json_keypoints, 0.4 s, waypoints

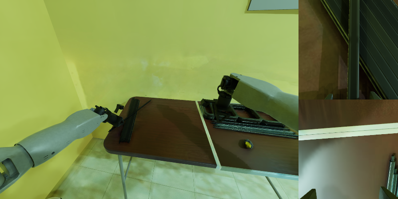R 667 -323 146, 0 1 -100, 97 -23 0, 53. L 784 252 19, 52 -37 -77, -58 -82 0, 30. Base. Camera 149 60 583, 86 -1 -52, -1 -100 -1
{"right": {"points": [666.3, -323.4, 266.5, 631.2, -314.1, 146.4, 702.3, -331.2, 146.5]}, "left": {"points": [721.4, 296.0, 111.3, 769.4, 231.5, 18.7, 798.4, 272.7, 18.8]}, "base": [0.0, 0.0, 0.000]}

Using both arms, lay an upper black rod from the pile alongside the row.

{"right": {"points": [668.1, -322.5, 266.5, 630.6, -313.4, 146.9, 703.0, -330.4, 146.1]}, "left": {"points": [721.3, 296.6, 111.0, 778.1, 244.0, 18.7, 789.7, 260.2, 18.8]}, "base": [0.0, 0.1, 0.000]}
